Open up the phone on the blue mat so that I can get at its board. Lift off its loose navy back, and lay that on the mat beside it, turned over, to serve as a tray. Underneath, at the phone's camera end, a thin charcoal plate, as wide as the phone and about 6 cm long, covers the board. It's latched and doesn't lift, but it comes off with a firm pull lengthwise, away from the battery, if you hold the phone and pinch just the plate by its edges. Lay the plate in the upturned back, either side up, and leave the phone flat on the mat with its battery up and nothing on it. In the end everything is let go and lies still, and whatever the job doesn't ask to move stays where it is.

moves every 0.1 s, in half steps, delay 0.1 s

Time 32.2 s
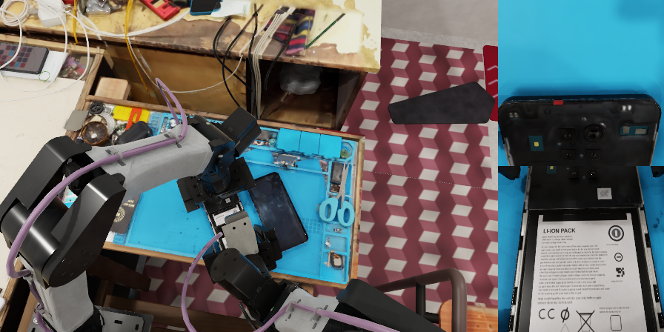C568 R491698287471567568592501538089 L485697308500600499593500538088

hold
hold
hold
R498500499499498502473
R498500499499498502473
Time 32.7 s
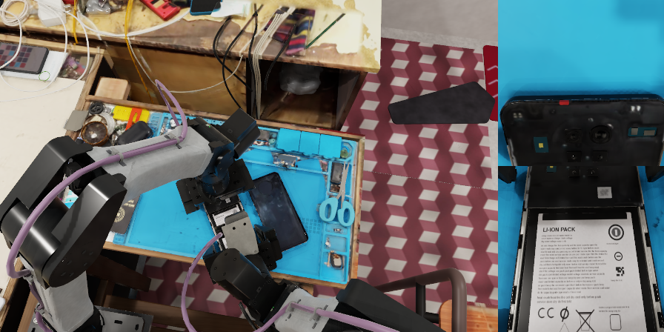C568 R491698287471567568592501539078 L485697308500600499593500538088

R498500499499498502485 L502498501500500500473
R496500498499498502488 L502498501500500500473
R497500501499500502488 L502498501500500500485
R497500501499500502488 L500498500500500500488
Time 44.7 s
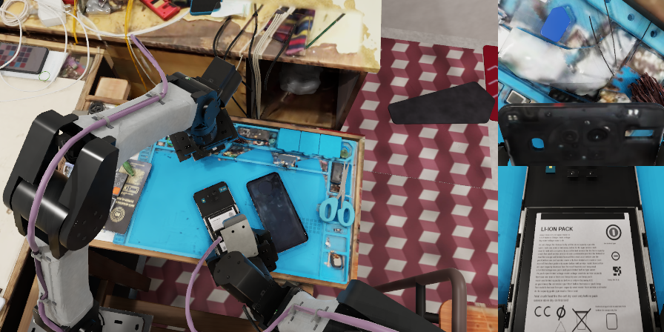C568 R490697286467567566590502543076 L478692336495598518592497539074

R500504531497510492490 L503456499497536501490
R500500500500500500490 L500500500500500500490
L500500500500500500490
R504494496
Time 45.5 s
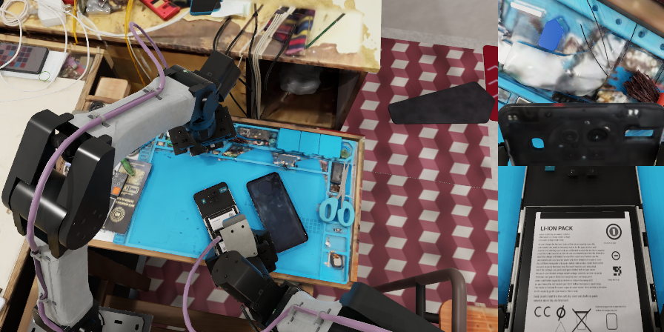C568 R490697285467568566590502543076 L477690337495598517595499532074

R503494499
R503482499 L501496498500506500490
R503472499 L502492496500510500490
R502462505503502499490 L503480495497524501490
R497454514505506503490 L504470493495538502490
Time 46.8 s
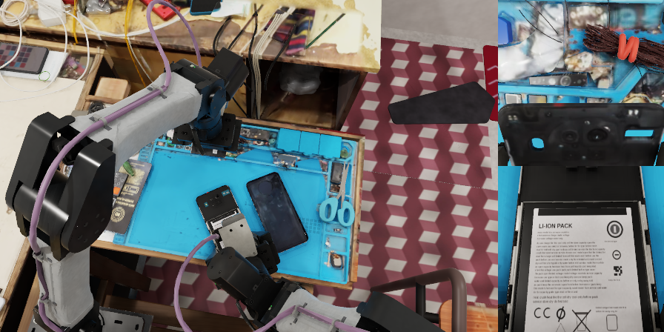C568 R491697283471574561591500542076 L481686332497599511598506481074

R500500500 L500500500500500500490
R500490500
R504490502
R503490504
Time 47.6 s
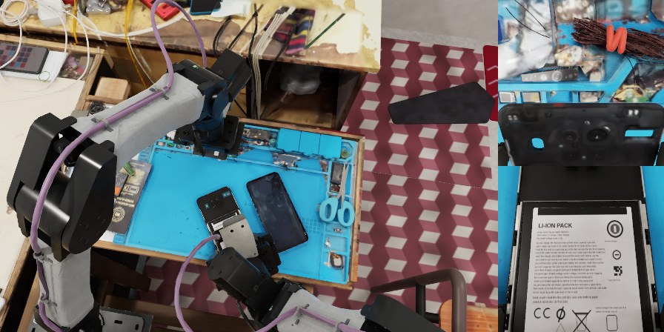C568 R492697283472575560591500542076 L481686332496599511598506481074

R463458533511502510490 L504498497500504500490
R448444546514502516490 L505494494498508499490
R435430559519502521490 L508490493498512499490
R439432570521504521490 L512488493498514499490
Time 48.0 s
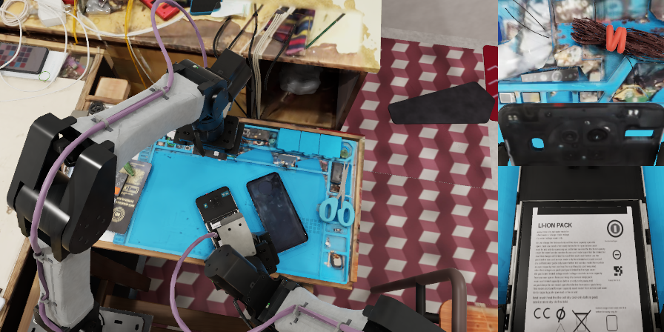C568 R490696283472576558590501543076 L481686332496599511598506479074

R445440580522506520490 L516484490499518497490
R457452582521506517490 L521480490500518496490
R466458582522506515490 L521476493500520496490
R474464565520504514490 L521474493499518493490
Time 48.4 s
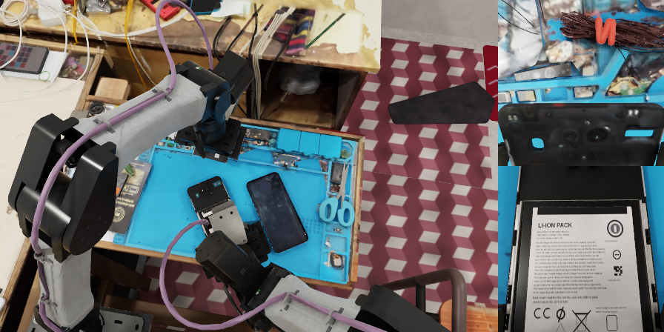C568 R487696289472576559591501542076 L482686331496599510596507472074

R477464551520502514490 L523470494499520493490
R479466539518502513490 L525468495499518493490
R484470532518502513490 L525468495502518492490
R488474530517504511490 L523470494502514492490
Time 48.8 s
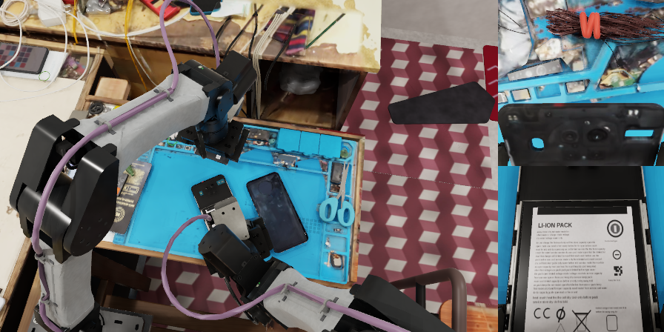C568 R488697290473577558591500542076 L483684330497599510593507465074

R491478527515504510490 L521472495502514492490
R495480524513504509490 L519472494500512491490
R498484521514504507490 L520470496502512492490
R499486520513504506490 L520468496502510492490
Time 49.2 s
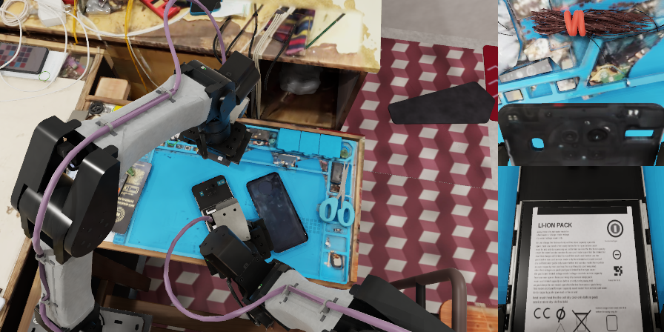C568 R489697289472576559591501542076 L484684329497600509592506460074

R502488519512504504490 L521468499502510492490
R505492516510504503490 L521468499502508492490
R505492516508504502490 L519470498502506492490
R505492516508504502490 L517474497502506492490
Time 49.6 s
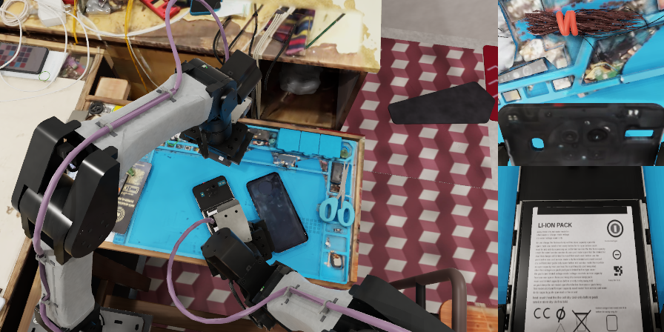C568 R489697289472576559591501542076 L485683329497600509590506458074

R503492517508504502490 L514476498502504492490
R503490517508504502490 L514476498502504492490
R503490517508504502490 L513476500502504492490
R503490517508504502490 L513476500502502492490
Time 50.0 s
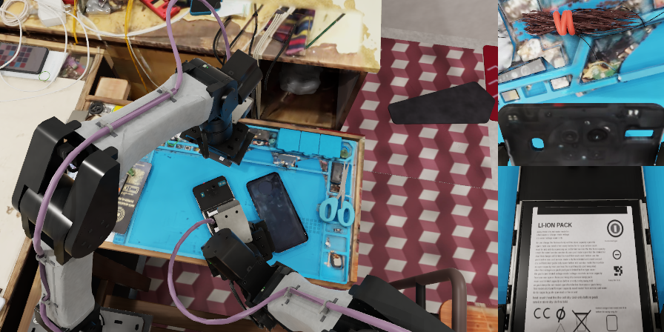C568 R489698289472576559591501542076 L485683329498600508590505457074

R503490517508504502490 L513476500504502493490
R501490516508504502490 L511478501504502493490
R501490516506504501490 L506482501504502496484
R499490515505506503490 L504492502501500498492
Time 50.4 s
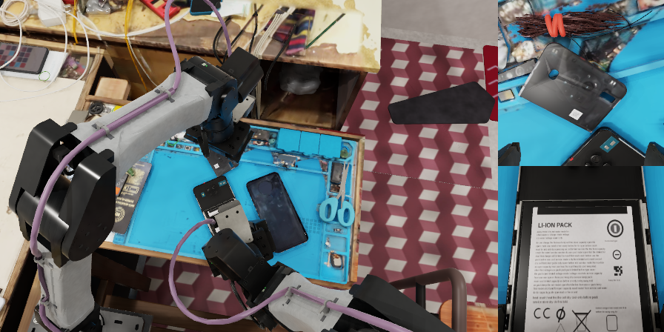C568 R490698289472575560591500542076 L486680329501600509590503456059

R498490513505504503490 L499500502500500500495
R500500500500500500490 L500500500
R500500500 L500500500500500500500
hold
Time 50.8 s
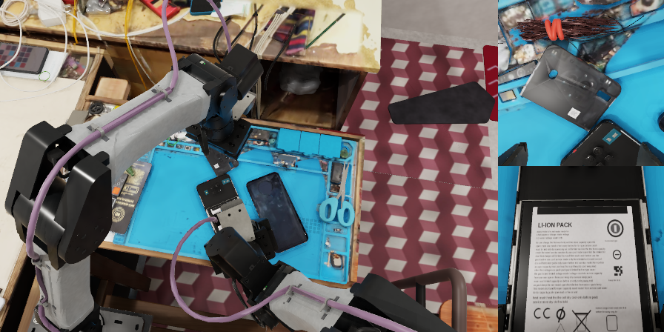C568 R491698290474575560591499541076 L487679329502600510590503456055

hold
R498500499500500500515 L500502500500502500534
R500500500500500500515 L499502502500506500534
R498500499500500500512 L497506501499514502519
R495500497 L496510503499520502500
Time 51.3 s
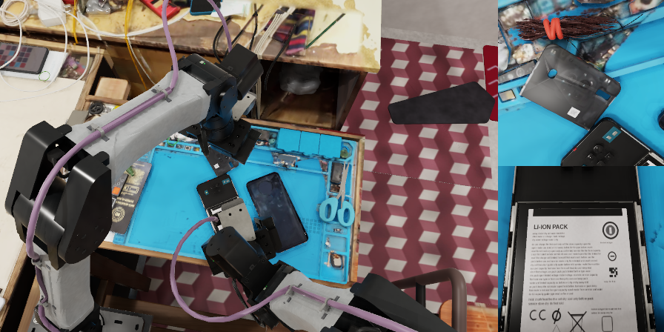C568 R491698291475575561592498540089 L487679329502600510588503453088

R496494496 L494512504498526504500
R496486496 L494516504498528504500
R496480496 L494520504498530504500
R495472497 L494524504498530504500
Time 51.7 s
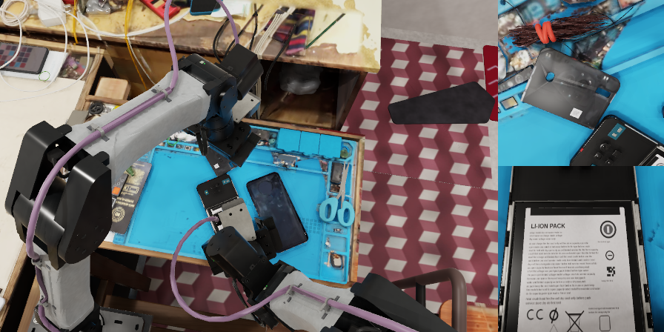C568 R492698290475575561592498540089 L487679329502600509581504442088

R502454496496500503500 L493526505498530504500
R511440496495504502500 L490530506498530504500
R530430493490510502500 L488532505497528505500
R550432485484514501500 L489536504496526504500
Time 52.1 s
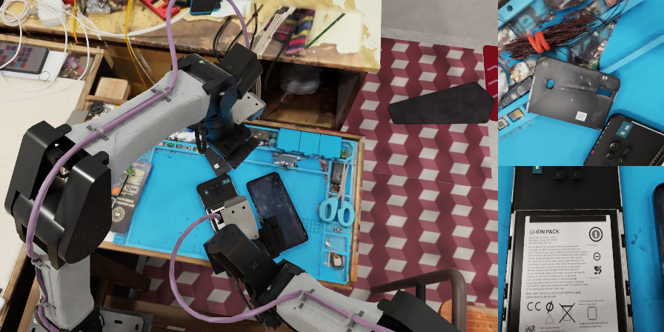C568 R494690291476575562593499538089 L486679330503599510571505430088

R558448477479516498500 L488538501495522506500
R569460469475516497500 L488540501495520506500
R572466467473516496500 L487542498495520506500
R579464463470518497500 L487544500493520505500
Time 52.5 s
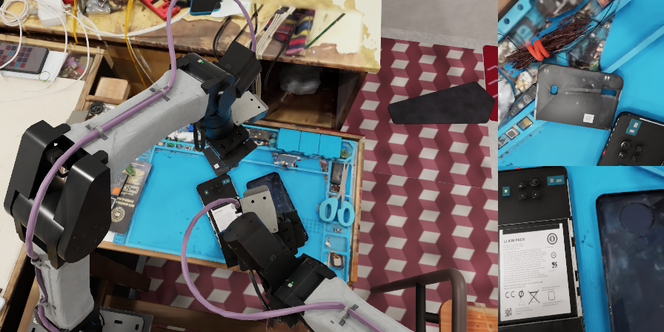C568 R504681290483579559596500528089 L486679331504599511563506423088

R554472469476512499500 L487544498493514505500
R554476467478512500500 L487544500493512505500
R561480463476512499500 L487546498493514505500
R576470464476516499500 L487548498492516507500
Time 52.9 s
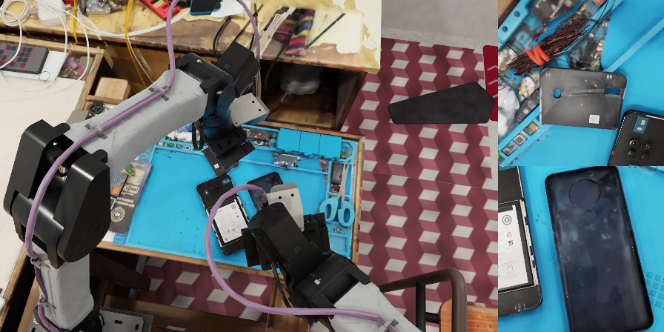C568 R515677287489584553598501518089 L486679331504599511557507418088

R552470472481510502500 L488546496492512507500
R551472469481508502500 L488546496490508506500
R557476466478506500500 L488544496493506505500
R573470465478510500500 L488542496493506505500
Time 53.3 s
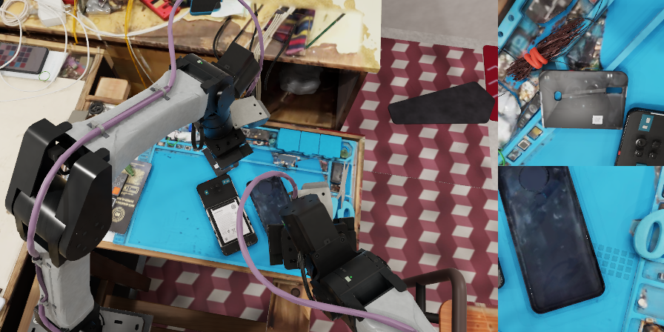C568 R526674285495588547600501508089 L486680331503599510551507415088

R548472470483504503500 L488542496493504505500
R540474469483502503500 L488540496491502505500
R536478469483500503500 L488540496491500505500
R537476474485504504500 L488540496491498505500
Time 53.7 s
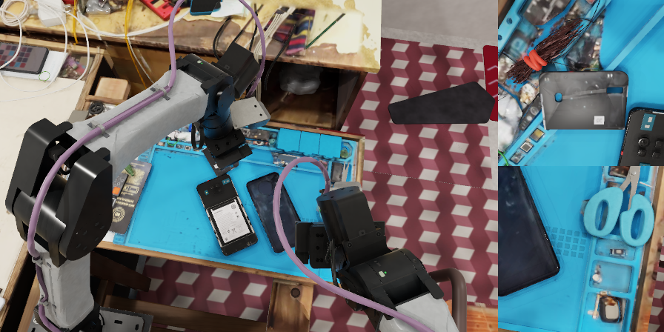C568 R536670283499591540600501500089 L485681332503599510549507413088

R532474476487502503500 L489536495494498504500
R520478477489498504500 L494522495
R512480479491496505500 L499508497
R509482482493496505500 L503498504
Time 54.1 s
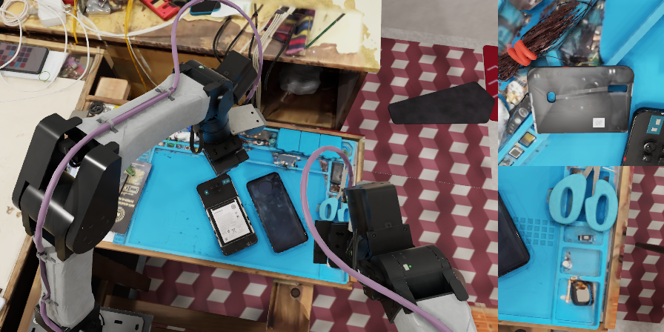C568 R543669281502593536600500495089 L484686331501600507550505413088

R505480485496498504500 L503498504
R506480487496498504500
R505480489496498504500
R507480490496498504500
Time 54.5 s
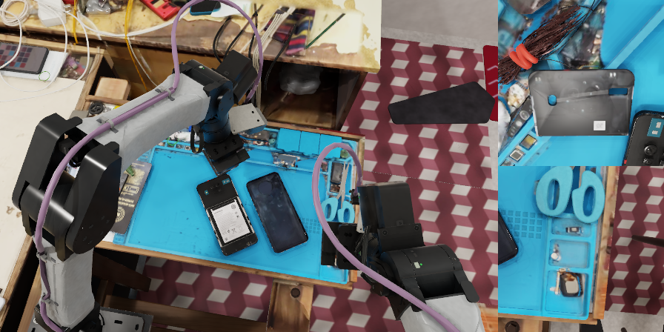C568 R545668280503594534600499493089 L484686331502600507550505413088

R501482489497498505500
R496486489497496505500
R491488491497496505500
R490486493499496506500
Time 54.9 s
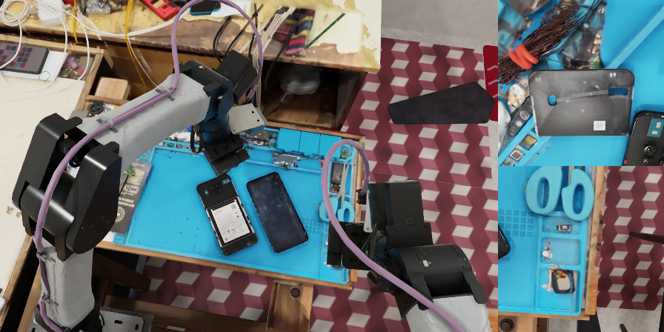C568 R547667280504595532600499492089 L484686331502600507550505413088

R489486495499496506500
R489486495499496506500
R491488496
R496494496
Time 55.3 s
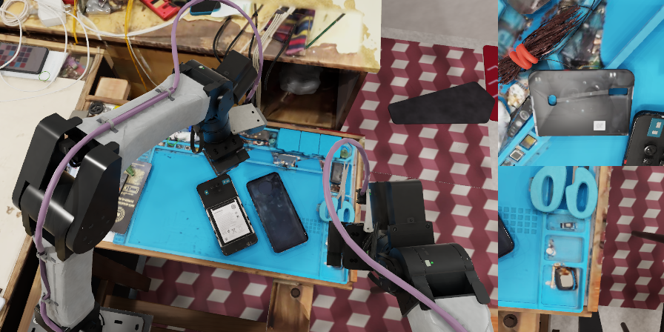C568 R546666280501595532600501494089 L484686331502600507550505413088

R497498496
hold
hold
hold
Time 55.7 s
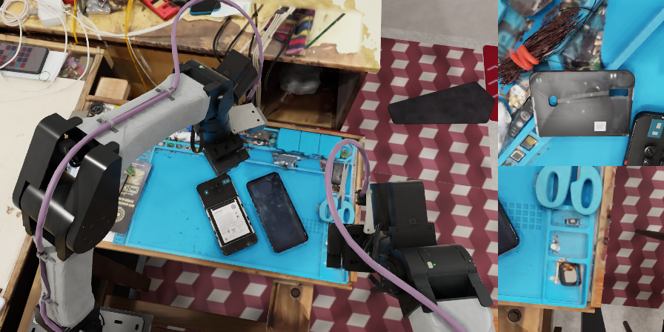C568 R546665279500595531600502494089 L484685331502600508550506413088

hold
L500506500
L501512503
L503522504
L504526506499500502500
L505530509
L505530509
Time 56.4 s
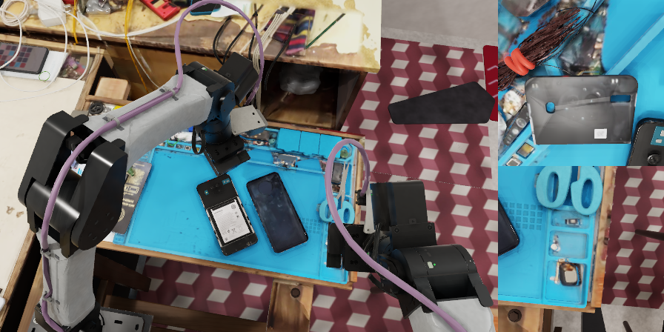C568 R546665279500595531600502494089 L484689331501600506550505413088

L506528510
L506526510
L505522507
L503522504
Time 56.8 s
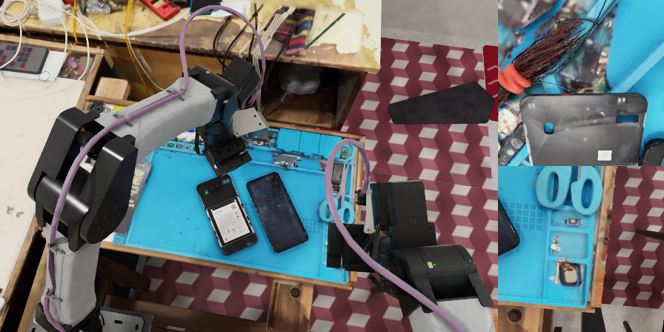C568 R546665279500595531600502494089 L485693333501600506550505413088

L500524500
L498524499
L496526496
L495530493
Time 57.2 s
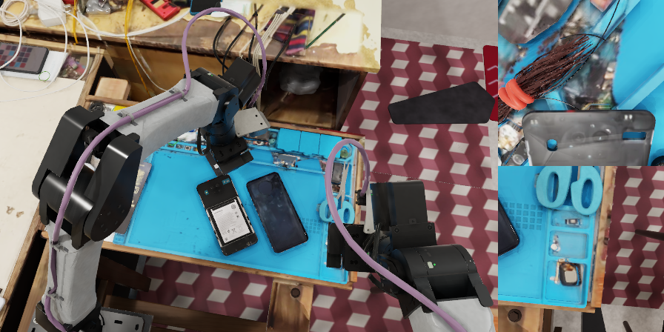C568 R546665279500595531600502494089 L486694334502600508550506413088

L493528492
L495524493
L495518493
L495514493
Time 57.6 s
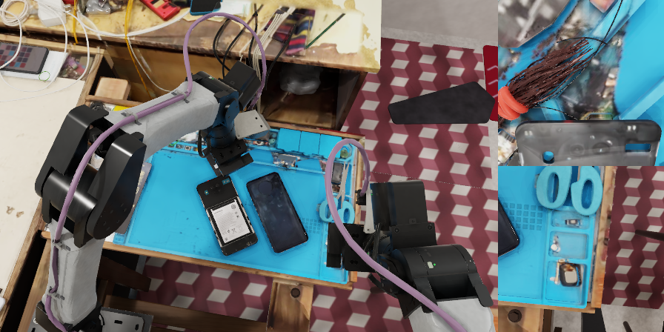C568 R546665279500595532600502494089 L486696334502600507550506413088

L493514492
L493514492
L495510493
L497506496
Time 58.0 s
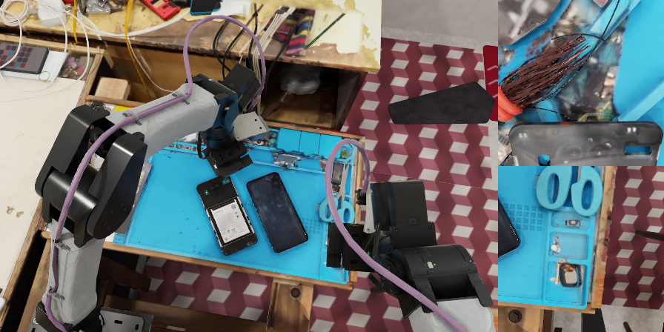C568 R546665279500595532600502494089 L485698333501600507550505413088

hold
hold
hold
hold
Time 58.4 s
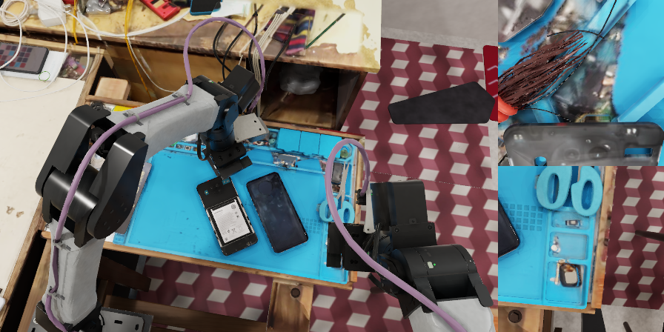C568 R546665279500595532600502494089 L485698333501600507550505413088

hold
hold
L498502499
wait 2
L500502500501500503466
L500502500499500502466
L499500502500498500481
L499500502500498500481
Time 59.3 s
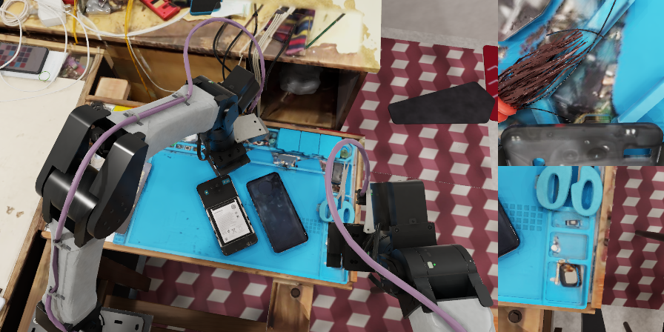C568 R546665279500595532600502494089 L485698333501600507550505413074

L500500500500500500481
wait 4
L500494500
L500488500
L504474497
L505458494
L518446482500502500490
L530436470
L546428452499506497490
L557424435498508495490
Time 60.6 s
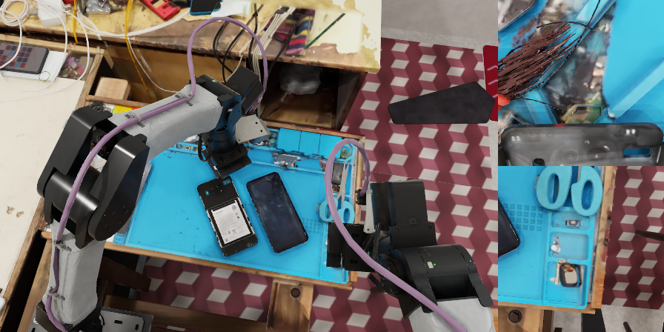C568 R546665279500595532600502494089 L488696327497600504548505412074

L560420434501506494490
L558422437502504492490
L558430437499504493490
L557438439497504492490
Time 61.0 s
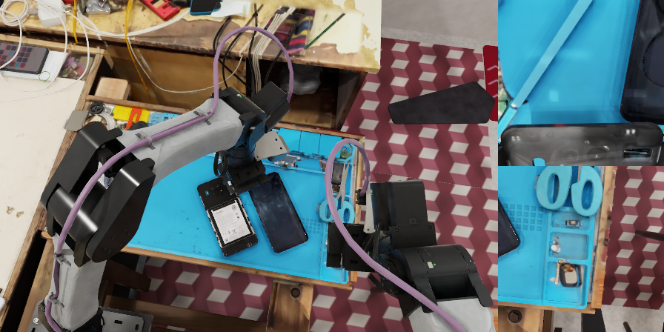C568 R546665279500595532600502494089 L497690317497600503543504410074

L554446440497504492490
L548452443497502492490
L540454455500500491490
L536454464501500489490
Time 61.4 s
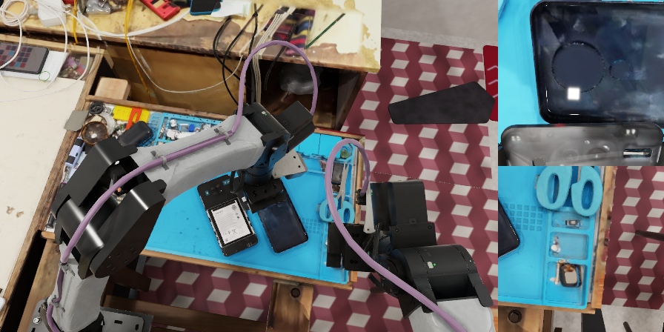C568 R546665279500595532600502494089 L502689309496600501540503408074

L534454472501500489490
L530452475501500489490
L529452478501500489490
L527454482501500489490
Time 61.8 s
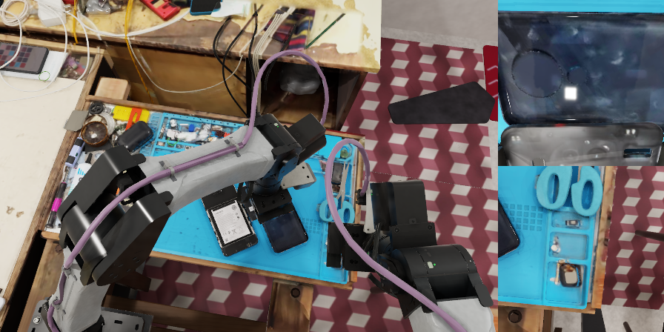C568 R546665279500595532600502494089 L505689305496600500539502408074

L522456487501500489490
L522456487501500489490
L523458485501502489490
L524458483501502489490
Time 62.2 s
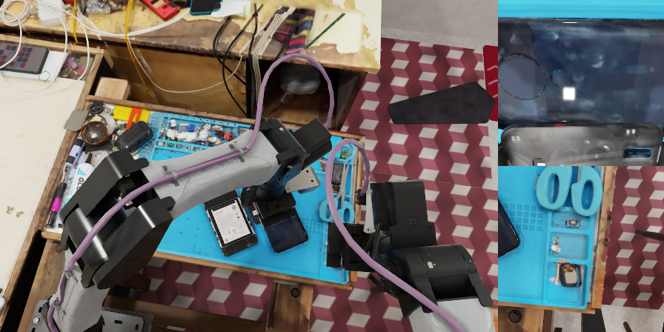C568 R546665279500595532600502494089 L507688302496600500539502408074

L522458487501502489490
L520458492501500489490
L515458496501500489490
L515458496501500489490
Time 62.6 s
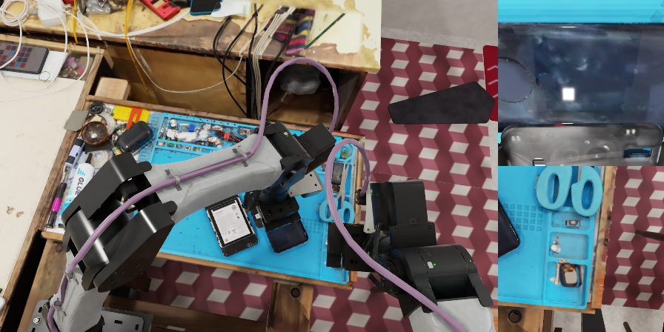C568 R546665279500595532600502494089 L508688301496600500538501408074

L513460497500500491490
L513460497500500491490
L513464497502500492490
L508472497501500494490
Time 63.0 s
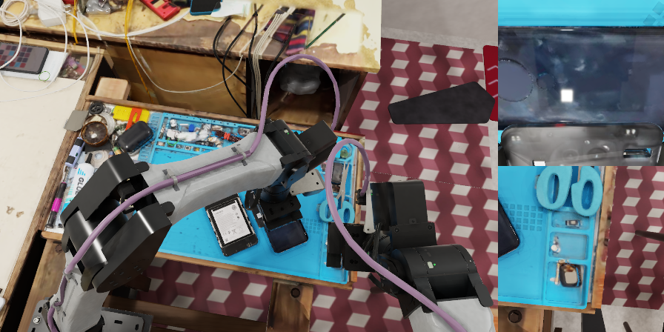C568 R546665279500595532600502494089 L509685301499600500539500408074

L504486497
hold
L498506499
L500506500
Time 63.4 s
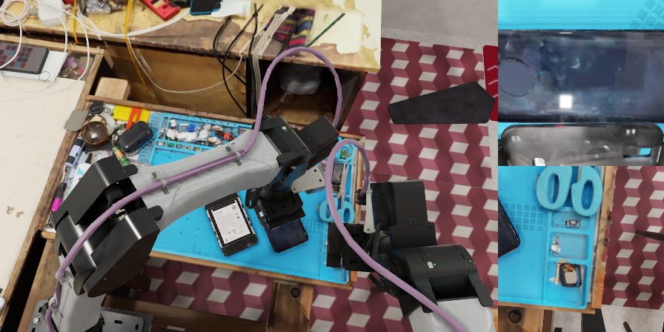C568 R546665279500595532600502494089 L510683301500600500539500408074

L500506500
L500506500
L500506500
L500506500
L500506500
L499506502
L500506500
L505512503
L510520503
L513530504
L518538504
L519542507
L521542508503502499490
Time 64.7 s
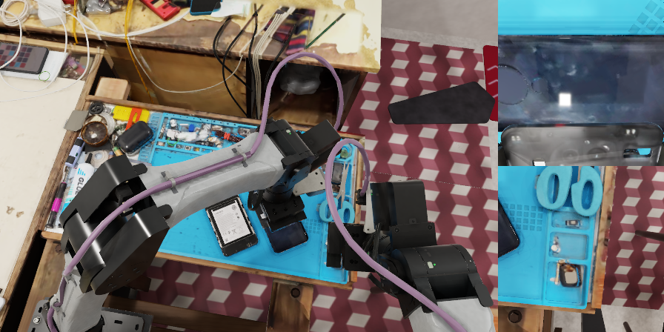C568 R546665279500595532600502494089 L511687301499600499538500408074

L521540508
L520542510
L514544507
L508544506
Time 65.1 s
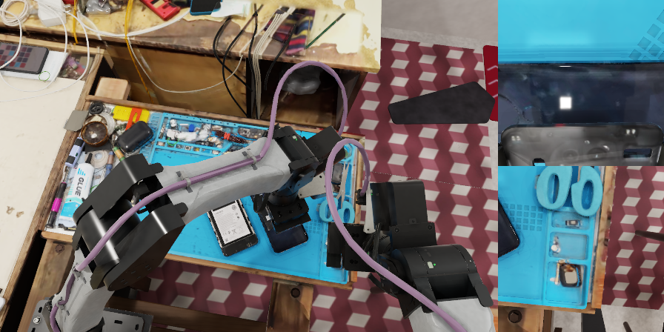C568 R546665279500595532600502494089 L514691301500600500538500407074

L504540504
L500538504
L496536500
L492536498
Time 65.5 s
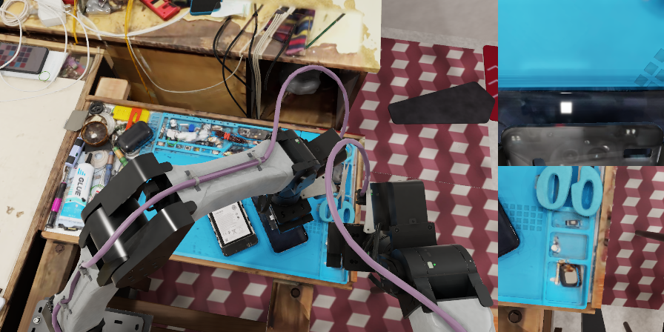C568 R546665279500595532600502494089 L516694302502600501538500407074

L490530497
L490526497
L488524496497500505514
L488524496497500505510
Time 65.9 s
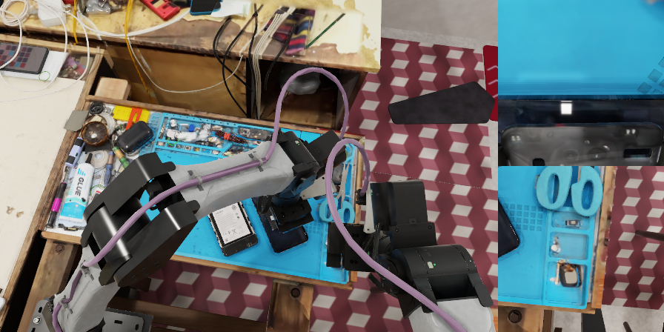C568 R546665279500595532600502494089 L516695302502600501538500407075

L488524496497500505508
L488522496
L492514498
L497504501
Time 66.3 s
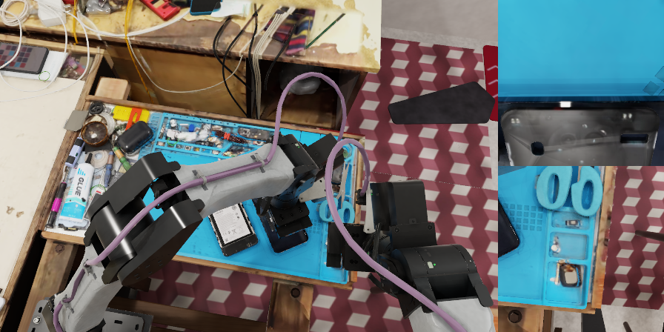C568 R546665279500595532600502494089 L514698301500600500538500407084

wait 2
L501490503
L501482503
L496458500500500500504
L492434498
L480400495
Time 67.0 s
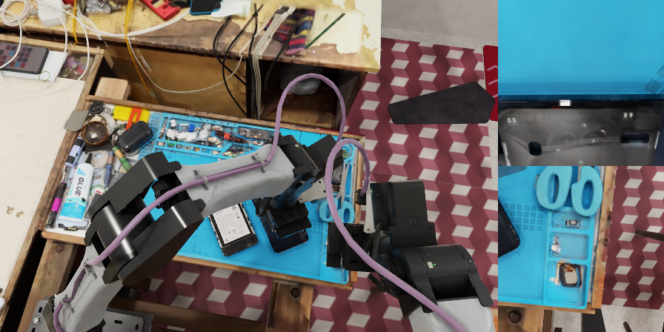C568 R546665279500595532600502494089 L513698301498600499538499407087

L473370491
L463344488505500494500
L454338489505500494500
L447348485
